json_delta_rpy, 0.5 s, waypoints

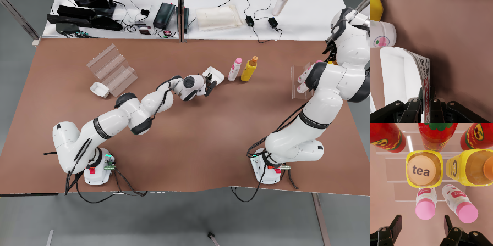R 579 -880 275, -1 0 -100, -98 17 1, 68. L 573 -198 20, 50 -47 -73, -54 50 -68, 7. Camera -205 0 1213, 35 -1 -94, 0 -100 1

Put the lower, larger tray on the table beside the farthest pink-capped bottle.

{"right": {"position": {"x": -0.9, "y": 1.8, "z": -1.0}, "rotation": {"roll": 0.1, "pitch": 0.0, "yaw": 0.0}, "grip": 0.78}, "left": {"position": {"x": -0.9, "y": 1.7, "z": -1.0}, "rotation": {"roll": 0.1, "pitch": 0.1, "yaw": 0.0}}}
